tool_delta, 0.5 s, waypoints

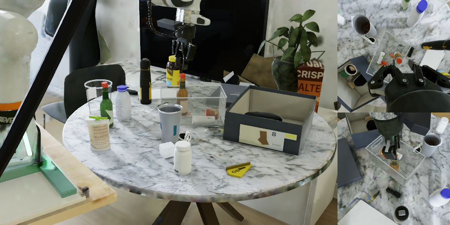R 49 384 1431, -12 99 -9, -49 2 87, 53. Camera 596, 0 38 93, 100 0 0

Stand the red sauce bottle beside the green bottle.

R487504497497500505499
